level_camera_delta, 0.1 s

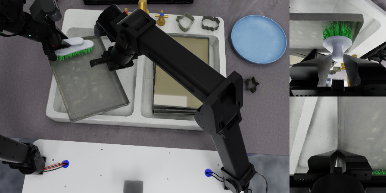R -91 696 322, -34 94 1, -87 -31 -38, 2. L -221 618 366, 47 87 17, -41 4 91, 23. Camera 816, 1 95 31, 100 -1 0

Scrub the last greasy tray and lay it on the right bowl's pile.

R498497500501499501498 L498504500501500500477
